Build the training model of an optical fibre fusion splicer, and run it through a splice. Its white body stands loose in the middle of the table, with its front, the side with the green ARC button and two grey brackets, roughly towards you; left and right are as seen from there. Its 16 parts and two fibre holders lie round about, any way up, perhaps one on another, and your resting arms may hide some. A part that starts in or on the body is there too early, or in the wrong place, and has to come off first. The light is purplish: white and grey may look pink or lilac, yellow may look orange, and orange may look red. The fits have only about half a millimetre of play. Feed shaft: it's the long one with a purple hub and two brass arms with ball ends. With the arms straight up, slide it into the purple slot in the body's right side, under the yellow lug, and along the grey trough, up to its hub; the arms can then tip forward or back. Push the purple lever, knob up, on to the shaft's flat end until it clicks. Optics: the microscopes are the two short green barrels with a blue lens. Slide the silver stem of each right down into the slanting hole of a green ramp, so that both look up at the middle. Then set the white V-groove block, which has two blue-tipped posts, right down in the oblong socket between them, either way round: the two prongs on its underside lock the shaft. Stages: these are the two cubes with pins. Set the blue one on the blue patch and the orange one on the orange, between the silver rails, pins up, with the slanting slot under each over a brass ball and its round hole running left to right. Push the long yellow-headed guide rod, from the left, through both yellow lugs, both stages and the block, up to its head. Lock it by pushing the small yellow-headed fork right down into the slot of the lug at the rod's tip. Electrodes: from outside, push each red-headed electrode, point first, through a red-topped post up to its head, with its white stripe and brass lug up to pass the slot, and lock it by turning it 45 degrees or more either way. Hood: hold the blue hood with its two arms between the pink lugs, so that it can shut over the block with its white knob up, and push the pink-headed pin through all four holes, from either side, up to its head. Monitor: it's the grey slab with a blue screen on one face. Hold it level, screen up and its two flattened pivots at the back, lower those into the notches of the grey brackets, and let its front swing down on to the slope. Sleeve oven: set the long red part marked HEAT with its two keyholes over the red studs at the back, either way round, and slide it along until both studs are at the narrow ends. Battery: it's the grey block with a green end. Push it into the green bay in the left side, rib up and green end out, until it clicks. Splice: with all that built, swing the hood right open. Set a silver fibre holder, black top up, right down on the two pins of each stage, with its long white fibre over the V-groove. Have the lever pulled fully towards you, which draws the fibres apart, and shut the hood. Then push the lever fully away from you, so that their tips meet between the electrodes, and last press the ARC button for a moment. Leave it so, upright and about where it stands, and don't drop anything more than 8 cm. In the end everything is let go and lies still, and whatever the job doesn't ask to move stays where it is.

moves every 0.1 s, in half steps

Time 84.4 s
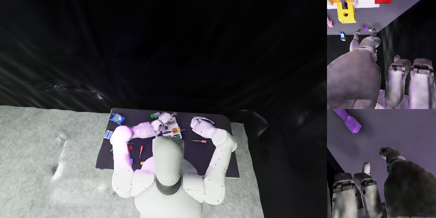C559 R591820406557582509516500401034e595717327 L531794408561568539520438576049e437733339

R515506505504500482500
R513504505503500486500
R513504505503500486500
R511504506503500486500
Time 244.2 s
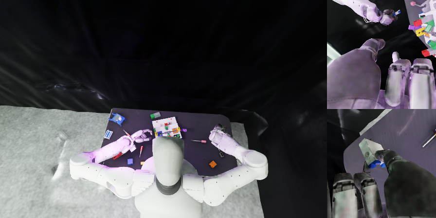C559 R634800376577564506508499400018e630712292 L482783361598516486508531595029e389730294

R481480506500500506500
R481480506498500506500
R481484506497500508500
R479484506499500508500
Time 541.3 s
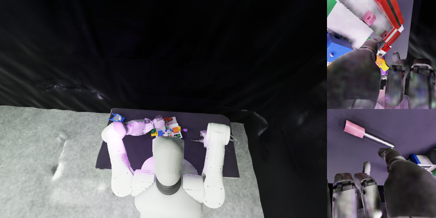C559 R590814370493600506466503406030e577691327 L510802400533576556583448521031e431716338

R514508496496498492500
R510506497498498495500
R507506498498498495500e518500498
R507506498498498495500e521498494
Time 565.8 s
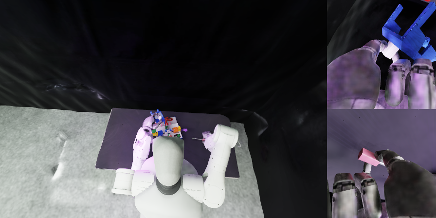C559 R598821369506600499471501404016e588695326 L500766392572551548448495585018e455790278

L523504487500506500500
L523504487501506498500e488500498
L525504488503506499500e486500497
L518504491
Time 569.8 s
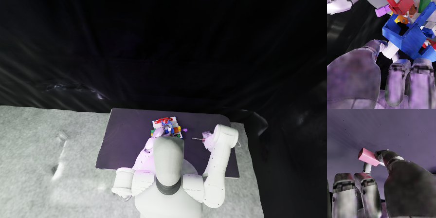C559 R598821369506600499471501404015e588695326 L520793379578549538461491592018e443789271

hold
hold
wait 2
L499502502499504497500
L499506504495504496500
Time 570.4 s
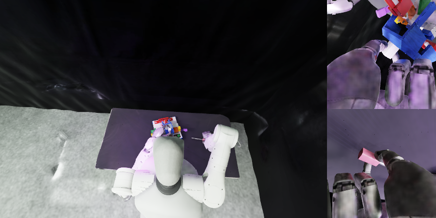C559 R598821369506600499471501404015e588695326 L520794380580548536463492592018e443789272

L496506505494504498500
hold
hold
hold
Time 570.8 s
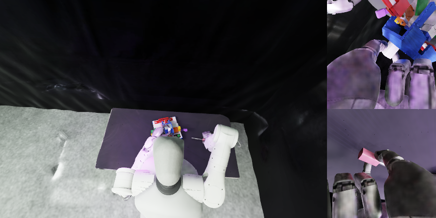C559 R598821369506600499471501404015e588695326 L519794380580549534464494593018e443789272

hold
hold
L499500497
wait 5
L501504498
L501506498
L500508500
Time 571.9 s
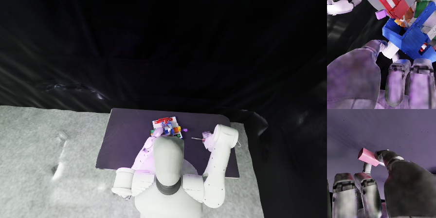C559 R598821369506600499471501404015e588695326 L519795380580549534464494593018e442789272

L499508502
L500504500
hold
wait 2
L500504500
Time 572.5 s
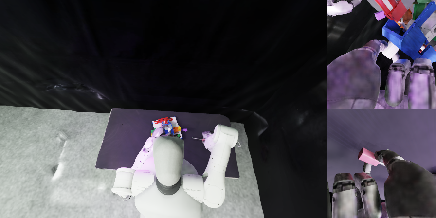C559 R598821369506600499471501404015e588695326 L519796380580549534464494593018e442789272

L499506502
L501508503
L502508501
L502506501
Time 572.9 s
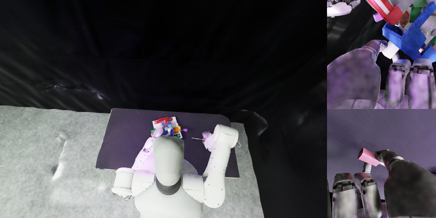C559 R598821369506600499471501404015e588695326 L519797380580549534464494593018e443789272

L502506501
L502508501
L502508501
hold
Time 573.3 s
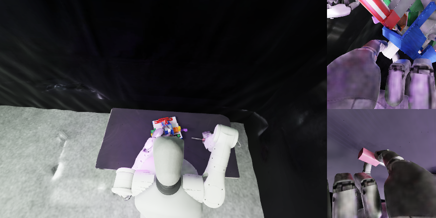C559 R598821369506600499471501404015e588694326 L520799380580549534464494593018e443789272

hold
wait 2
R490492499499498502500
R481486500497496503500
R477484500497496503500
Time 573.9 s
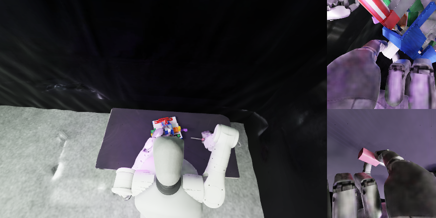C559 R595819368505600498472499404015e588693325 L520799380580549534464494593018e443789272

R477484499497496503500
R477484499496496505500
R477484500496496505500
R481486500
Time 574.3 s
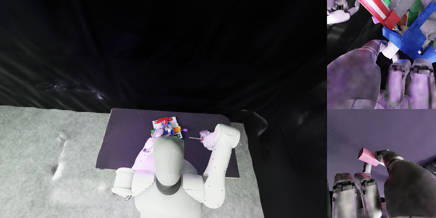C559 R590816368502600496475496403015e587689324 L520799380580549534464494593018e443789272

R481486500497498503500
R477486499496496505500
R475486500496496505500
R477488500497496503500
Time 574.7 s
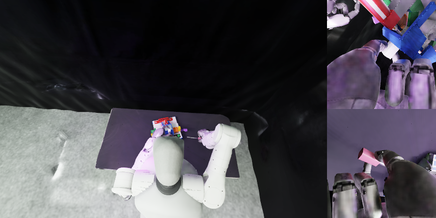C559 R585813368499600493478493403015e586686323 L520799380580549534464494593018e443789272

R477488500497496503500
R475488498496496505500
R479488499496496505500
R479490499497496503500
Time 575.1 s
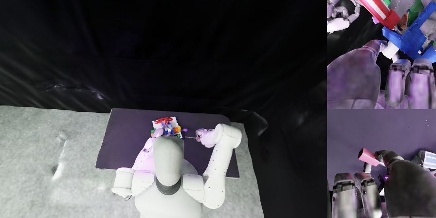C559 R581810368496599490481490402015e585684322 L520799380580549534464494593018e443789272

R475490500497496503500
R473490499496496505500
R475490500496496505500
R475490500496496505500
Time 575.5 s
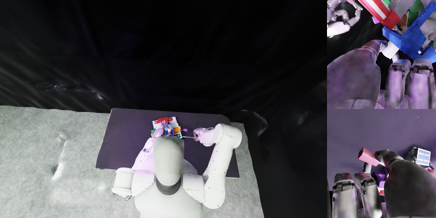C559 R576808368494599488484487402015e585683321 L520799380580549534464494593018e443789272

R473490499496496505500
R477492499497496503500
R477494499497496503500
R475494498496496505500
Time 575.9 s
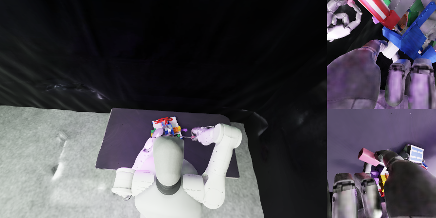C559 R570806368491598485488484402015e584681321 L520799380580549534464494593018e443789272

R473494499494496504500
R473494499494496504500
R475494500496496505500
R477496500496496505500
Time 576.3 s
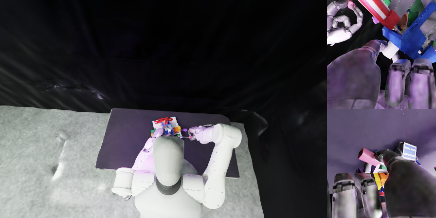C559 R564805368488597481491480402015e583681321 L520799380580549534464494593018e443789272

R477496499497496503500
R485498499
R487498500499498504500
R485500499
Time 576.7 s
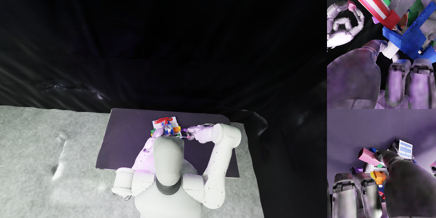C559 R561804368486597480493479403015e583681321 L520799380580549534464494593018e443789272

R484502499497498503500
R485500499
R487500500497498501500
R488500498497498503500
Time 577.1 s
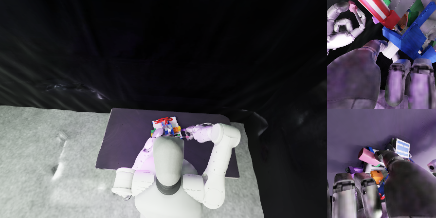C559 R558804368484596477495477403015e582681321 L520799380580549534464494593018e443789272

R488500498
R490502499499498502500
R492502499
R492500499497498501500
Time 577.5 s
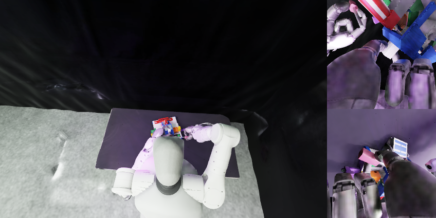C559 R556805367483596477496476403015e582682322 L520799380580549534464494593018e443789272

R493500502
R492500499
R492500497499498502500e509504499
R494500500e511506499
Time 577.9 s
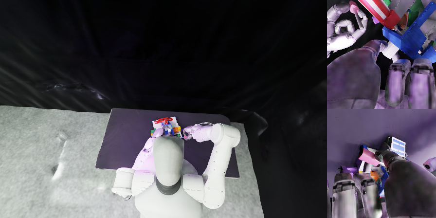C559 R554804367483595476498475403015e582682322 L520799380580549534464494593018e443789272

R494502500
R492502499497498501500
R494500500
R494500500
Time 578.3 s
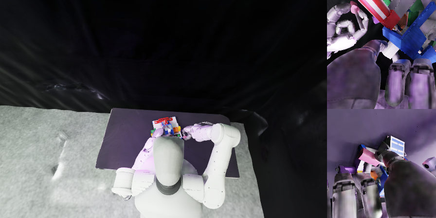C559 R552804367482595474499474403015e583683322 L520799380580549534464494593018e443789272

R492500499499498502500
R496500499
hold
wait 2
R499496510
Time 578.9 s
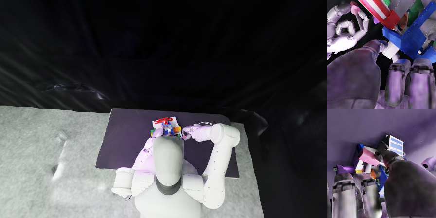C559 R552804367482595474500474404015e583683322 L520799380580549534464494593018e443789272

R501490522499500497500
R500486523499500496500
R500486523501498496500
R500486523
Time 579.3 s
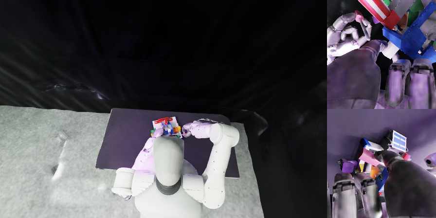C559 R552802373484595474500474404015e581682322 L520799380580549534464494593018e443789272

R500486523501498496500
R500488523
R500490519
R501494522499498497500
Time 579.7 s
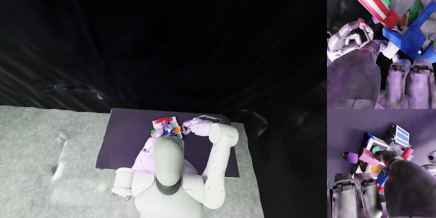C559 R553799378487596474500474403015e580682322 L520799380580549534464494593018e443789272

R502498526499498496500
R500500525501498496500e506514506
R500498525e511514506
R504498527501500496500
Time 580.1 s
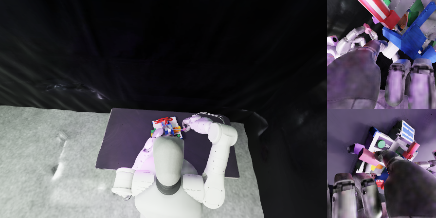C559 R553799383489596475501475403015e580685324 L520799380580549534464494593018e443789272

R502500526499498496500
R502500526499498496500
R501500522
R499504521501498496500e506518506
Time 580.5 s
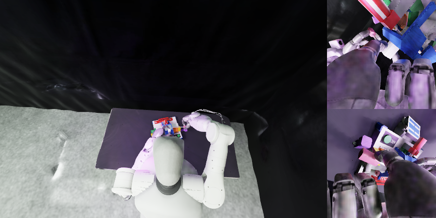C559 R553798389493597475501475403015e578687326 L520799380580549534464494593018e443789272

R500508523e508522509
R504508527501500498500
R500508525499498496500
R500510523
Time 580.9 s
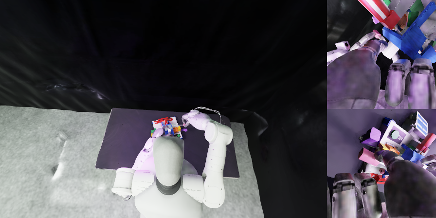C559 R554800394495597475501475403015e578691327 L520799380580549534464494593018e443789272

R500510523501498496500
R500510525
R499508521499498497500e508524507
R501510517499498496500e510528508
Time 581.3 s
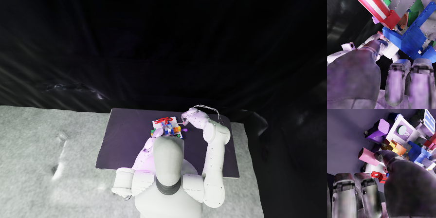C559 R554802399498597475503475403015e577696329 L520799380580549534464494593018e443789272

R504516520
R501518522501498498500
R499518521
R501516522499498496500
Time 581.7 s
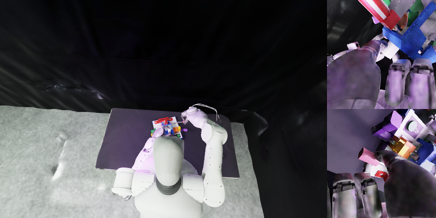C559 R555805405500597476503476403015e576704331 L520799380580549534464494593018e443789272

R501516522
R499518521501498498500e498536506
R501514517e503532503
R502516513499500497500
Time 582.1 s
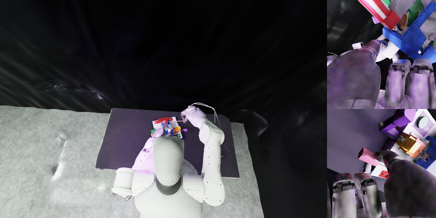C559 R555808409502597476503476403015e575710333 L520799380580549534464494593018e443789272

R499520515
R496522511501498498500
R499518510
R498514512501500498500
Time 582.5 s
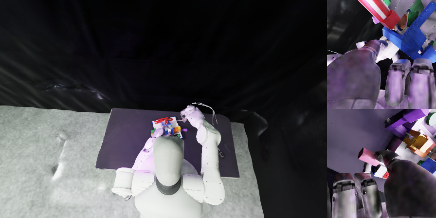C559 R555812413504597477503477403015e572717334 L520799380580549534464494593018e443789272

R499514510
R497514508e500530500
R498514506499498497500e501530498
R500512506
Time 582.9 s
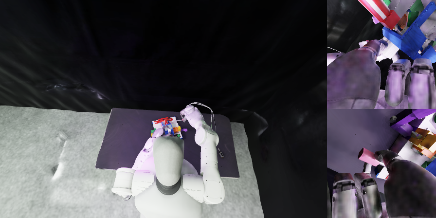C559 R555814414506597477503477403015e572722334 L520799380580549534464494593018e443789272

R498510506
R499508504
R499508504
R497508503
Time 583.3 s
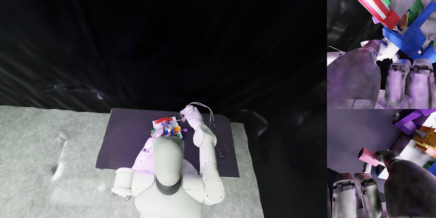C559 R555816416506597477504477403015e570727333 L520799380580549534464494593018e443789272

R494508498
R494506498
R496506501
R494506500
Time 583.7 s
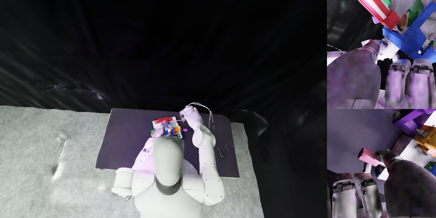C559 R554817416506597477504476403015e569729333 L520799380580549534464494593018e443789272

R494506498
R494506500
R494506500
R494506498501500498500e507508498
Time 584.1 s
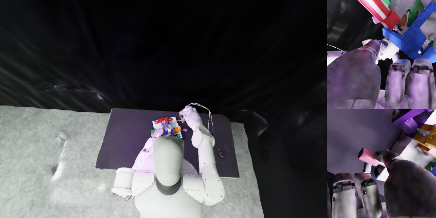C559 R553819415506597477504476403015e568730333 L520799380580549534464494593018e443789272

R496506501e507508498
R498506499
R496502499
hold
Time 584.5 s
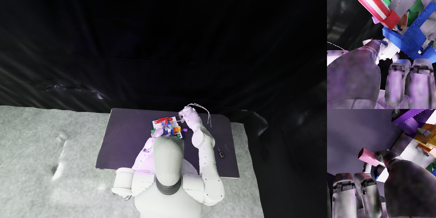C559 R552819415507597477503477403015e568731333 L520799380580549534464494593018e443789272

hold
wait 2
L498500499498504499500
L498500499498506499500
hold
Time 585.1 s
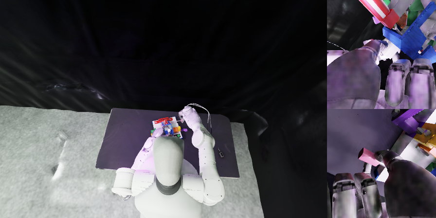C559 R552819415507597477503477403015e569731333 L519799380581549532466495594018e442789273

hold
hold
hold
hold
L501500498
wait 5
L501500498
hold
hold
hold
hold
R503502499506492502500
R503502497511486506500
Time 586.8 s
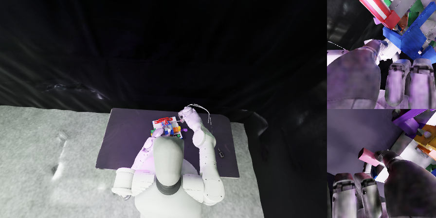C559 R551820415506598480508479402015e570729333 L520799380581549532466495594018e442789273

R507498498513486505500
R506498500513486505500
R504498501508492503500
hold
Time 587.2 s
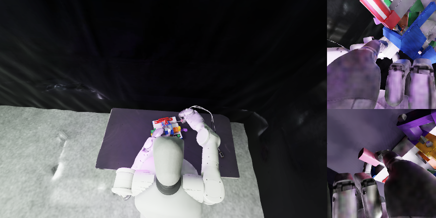C559 R552820415505599487516486402015e575725333 L520799380581549532466495594018e442789272

hold
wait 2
R498500499498500499500
R494500498
R493500496
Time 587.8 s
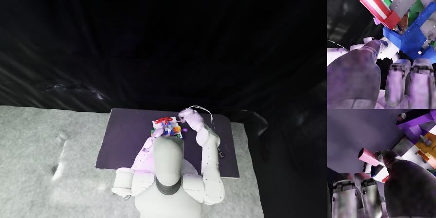C559 R552819415505599487516486402015e575725333 L520799380581549532466495594018e442789272

hold
hold
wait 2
R499500502
hold
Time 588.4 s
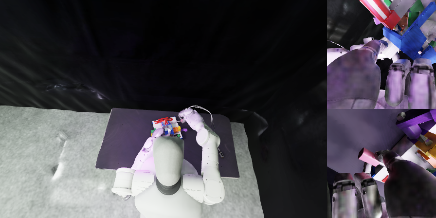C559 R552819415505599487515486402015e574725333 L520799380581549532466495594018e442789272

hold
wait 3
R494500498
R490500499
R494500500
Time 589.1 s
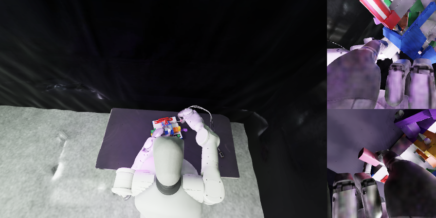C559 R551819414505599486516486402015e574725333 L520799380581549532466495594018e442789272

R494500500
R490500499
R489500496
R486500497
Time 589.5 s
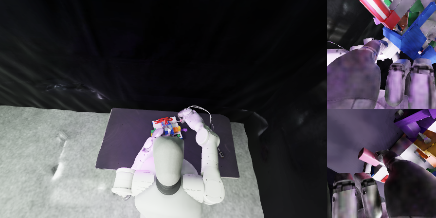C559 R550819415506599487515486402015e574725333 L519799380581549532466495594018e442789272

R484500497
R484500497
R484500497e505508498
R483500494e505508498
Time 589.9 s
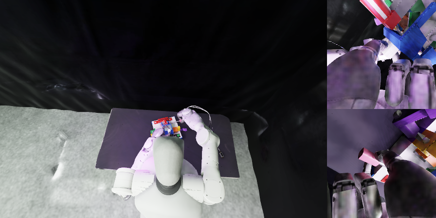C559 R549819415507599487515486402015e574725333 L519799380581549532466495594018e442789272

R485502493
R485502495
R483502494
R481502494
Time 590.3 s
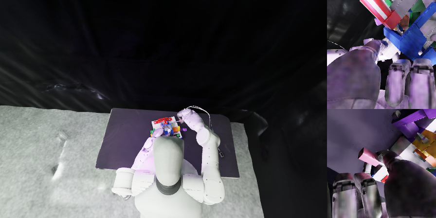C559 R549819414507599487514486402015e575725333 L519799380581549532466495594018e442789272

R479502493
R479500495
R479500495
R481502494
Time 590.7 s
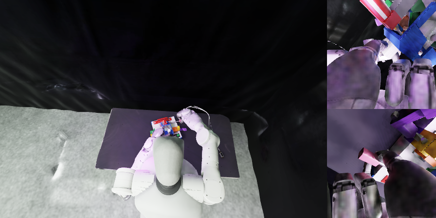C559 R548819414508599487514486402015e574725333 L519799380581549532466495594018e442789272

R483502494
R483502494
R483502494
R483502494
R483502494
R483502494
R483502494
R483502494
R483502494
R483502494
R483502494
R483502494
R487502495
R489502496
R491500497
R493500496
R495502496
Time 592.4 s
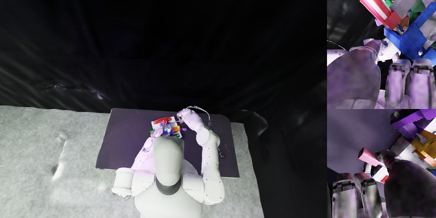C559 R548819414507599487515486402015e574725333 L519799380581549532466495594018e442789272

R494502498
R496500499
R506500502
R508500503
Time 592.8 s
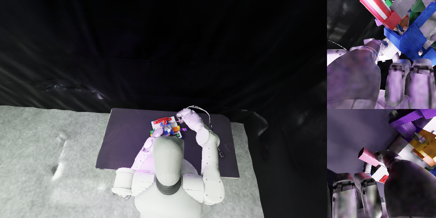C559 R548819414505599486516486402015e574726333 L519799380581549532466495594018e442789272

R508500503
R508500503
R508500501e510512497
R504500499e510510497
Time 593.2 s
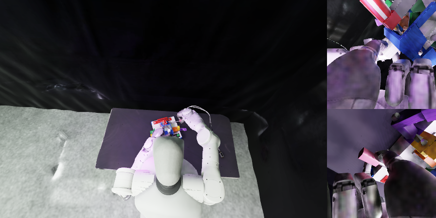C559 R549819414505599486516486402015e576727333 L519799380581549532466495594018e442789272

R504502501
hold
hold
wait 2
R499500502500496500500
